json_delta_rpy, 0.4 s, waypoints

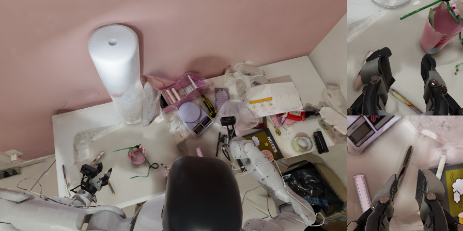R 467 -215 118, 52 14 -84, 22 -98 -3, 28. L 244 375 139, 87 -31 -38, -31 -95 7, 41. Camera 66 53 1303, 38 1 -92, 8 -100 2

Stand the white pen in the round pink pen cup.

{"right": {"position": {"x": 18.9, "y": -71.6, "z": -50.8}, "rotation": {"roll": -5.8, "pitch": 17.4, "yaw": -10.3}, "grip": 0.30}, "left": {"position": {"x": 12.7, "y": 89.7, "z": -41.8}, "rotation": {"roll": 10.1, "pitch": 21.5, "yaw": -8.7}, "grip": 0.35}}
